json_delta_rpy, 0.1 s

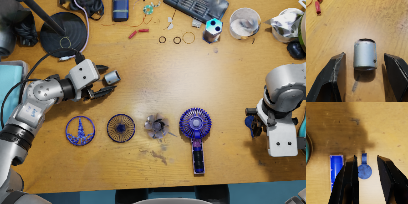R 166 -207 73, -45 -1 -89, -1 100 -1, 24. L 317 140 23, 32 -73 -61, -91 -41 0, 46. Camera 165 -4 714, 12 5 -99, -4 -100 -6

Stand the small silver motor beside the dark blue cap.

{"right": {"position": {"x": 0.2, "y": 0.3, "z": 2.4}}, "left": {"position": {"x": -0.4, "y": 0.1, "z": -1.4}, "grip": 0.57}}
